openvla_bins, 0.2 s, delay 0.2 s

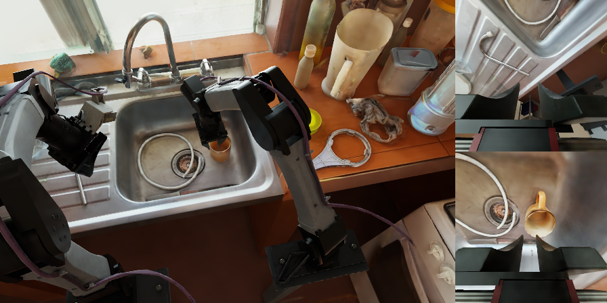R -47 -25 956, -4 28 96, 96 -25 11, 29. L -340 34 708, 15 34 93, 82 49 -31, 42. Camera 907, 0 -52 -85

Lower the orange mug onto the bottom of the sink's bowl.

128 128 130 128 128 127 88 128 128 128 128 128 128 124
